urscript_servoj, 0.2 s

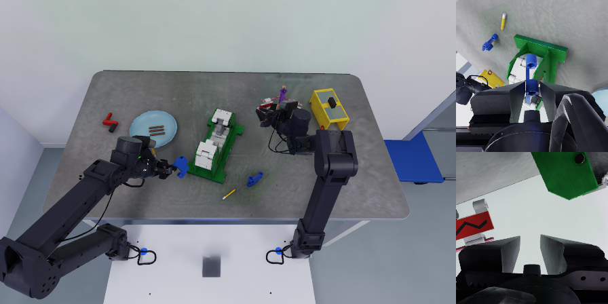R joints 0 114 55 47 -40 15, 499 -186 149, 73 67 -14, -56 70 44, 24. L joints -21 56 41 -32 26 -13, 234 131 167, 39 -62 -68, 40 78 -48, 18. Camera -166 -34 928, 52 -2 -85, -1 -100 2
servoj([-0.0056, 1.9854, 0.9550, 0.8122, -0.7068, 0.2559]) # right
rq_move(184) # right
servoj([-0.3715, 0.9817, 0.7099, -0.5582, 0.4560, -0.2340]) # left
rq_move(203) # left

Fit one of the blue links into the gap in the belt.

servoj([0.0291, 1.9130, 0.9590, 0.7097, -0.7732, 0.4176]) # right
rq_move(186) # right
servoj([-0.2755, 1.0729, 0.7611, -0.4690, 0.6779, -0.3010]) # left
rq_move(242) # left
